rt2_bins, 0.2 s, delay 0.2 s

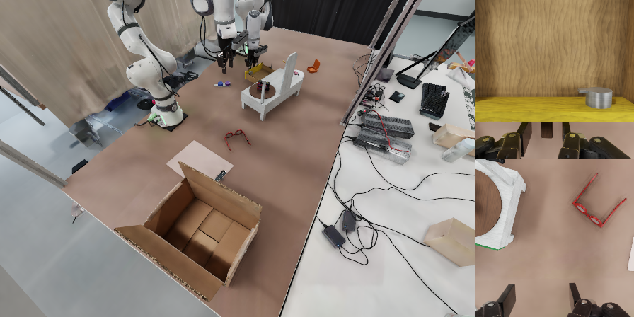R 322 -325 342, 0 0 -100, 2 -100 0, 63. L 228 143 92, 0 0 -100, -26 -97 1, 37. Camera 853 -1111 864, -31 50 -81, 86 51 -2

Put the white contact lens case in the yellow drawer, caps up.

0 128 128 128 128 128 128 75 117 120 134 128 128 137 75
